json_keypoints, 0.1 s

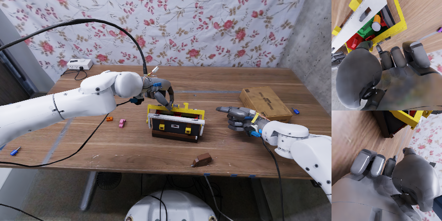R 527 -193 105, 42 88 -22, -53 43 73, 26, tips -40 -143 235, -39 -178 235, -13 -138 139, 5 -143 129, 24 -149 124. L 521 9 128, -15 -29 -94, 99 -2 -15, 13, tips -52 156 221, -52 178 222, -25 148 130, -6 153 123, 13 163 111. Camera 39 18 617, 69 2 -73, 1 -100 -1
{"right": {"points": [477.2, -298.7, 131.6, 539.2, -202.9, 88.1, 515.1, -183.0, 121.7], "thumb": [-39.7, -143.1, 234.9], "index": [-38.8, -177.9, 235.2], "middle": [-12.8, -138.5, 139.2], "ring": [4.9, -143.4, 129.4], "little": [24.0, -148.9, 124.0]}, "left": {"points": [539.0, 44.4, 240.9, 537.2, 9.0, 125.1, 504.7, 9.7, 130.0], "thumb": [-51.5, 156.5, 221.2], "index": [-52.0, 177.9, 222.4], "middle": [-24.8, 147.6, 130.0], "ring": [-5.9, 152.6, 122.5], "little": [12.6, 163.0, 111.1]}}

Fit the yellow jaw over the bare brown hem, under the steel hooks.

{"right": {"points": [477.4, -298.5, 131.6, 539.9, -203.1, 87.2, 514.7, -182.3, 122.4], "thumb": [-39.7, -143.4, 234.8], "ring": [4.9, -143.5, 129.3]}, "left": {"points": [538.1, 38.1, 240.8, 530.4, 2.9, 125.9, 510.6, 3.4, 128.8], "thumb": [-51.7, 156.2, 221.3], "index": [-52.1, 178.2, 222.6]}}
